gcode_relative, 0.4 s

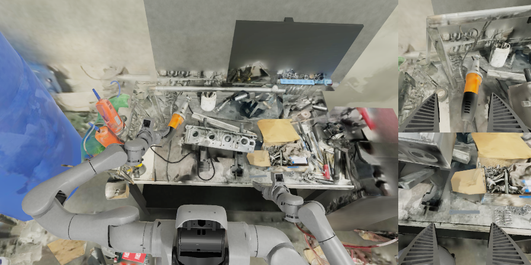R 334 -326 104, 58 5 -81, 9 -100 0, 102. L 571 221 225, 77 -13 -63, -16 -99 0, 95. Camera -110 16 1275, 53 0 -85, 3 -100 2

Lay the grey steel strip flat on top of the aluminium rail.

T1 G91 G1 X0.0 Y0.0 Z0.0 A0.0 B0.0 C0.0 S103.6
T2 G91 G1 X0.1 Y0.2 Z-0.4 A0.0 B0.0 C0.0 S96.4
